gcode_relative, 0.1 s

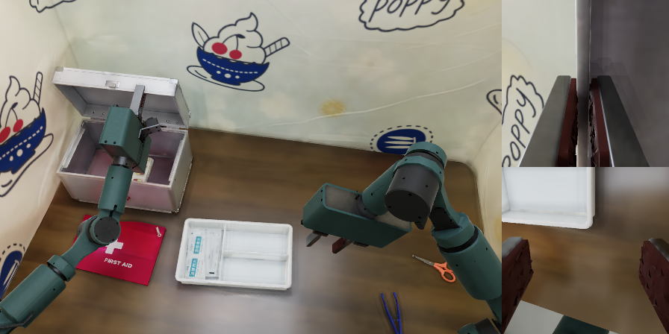R 426 -163 184, 2 35 -94, -6 -94 -35, 43. L 698 198 271, 95 -11 28, 28 -4 -96, 4. Camera 63 -44 924, 58 2 -82, 4 -100 0

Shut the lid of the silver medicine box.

T1 G91 G1 X0.0 Y0.0 Z0.0 A0.0 B0.0 C0.0 S42.3
T2 G91 G1 X-2.6 Y-0.3 Z-1.5 A-0.4 B-1.1 C0.0 S0.0
